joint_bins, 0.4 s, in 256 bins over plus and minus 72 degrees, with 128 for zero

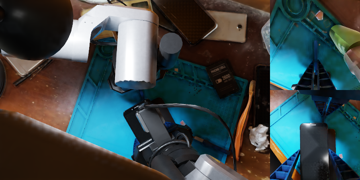R joints -22 -52 69 -125 -13 56 -60, 218 -67 40, 28 38 -88, 79 -61 0, 70. L joints -57 19 -69 -79 52 79 -24, 311 3 22, 0 0 -100, 70 -72 0, 6. Camera 149 -54 893, 17 7 -98, 38 -92 0

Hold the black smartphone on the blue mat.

111 158 133 145 116 150 120 141 127 129 127 132 131 125 139 0
